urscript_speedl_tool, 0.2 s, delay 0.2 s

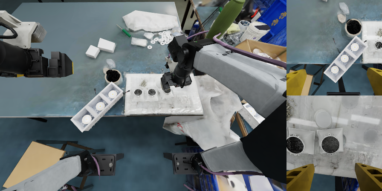R 143 451 278, -1 99 16, 98 -2 20, 63. L -276 254 213, -2 89 46, 100 1 3, 94. Camera 556, 0 90 44, 100 0 0

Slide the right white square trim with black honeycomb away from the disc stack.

speedl(in_tool([0.010, -0.001, 0.050, 0.00, -0.05, -0.03]), a=5) # right
rq_move(86) # right
speedl(in_tool([0.000, 0.000, 0.000, 0.00, 0.00, 0.00]), a=5) # left
rq_move(0) # left
